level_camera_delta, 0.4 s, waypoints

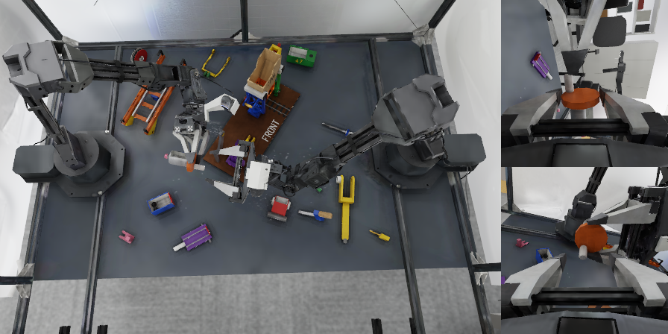R -105 792 252, -98 2 18, 17 -32 93, 62. L -155 779 267, 5 27 -96, -8 -96 -28, 55. Camera 968, -1 95 30, 100 1 0

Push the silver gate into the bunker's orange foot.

R500490501499501503501 L500500500500500500459
